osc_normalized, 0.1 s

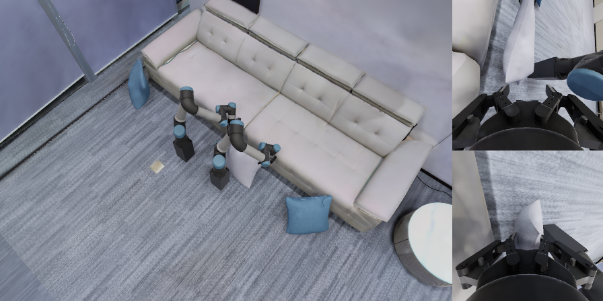R 329 -495 311, -33 29 -90, -94 -9 32, 47. L 346 -107 415, -50 -38 -78, -81 -10 57, 85. Camera -813 -1030 2933, 35 30 -89, 64 -76 0

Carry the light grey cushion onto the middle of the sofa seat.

[0.002, 0.000, 0.002, 0.000, 0.000, 0.000, 0.32, 0.000, 0.000, 0.000, 0.000, 0.000, 0.000, -1.00]
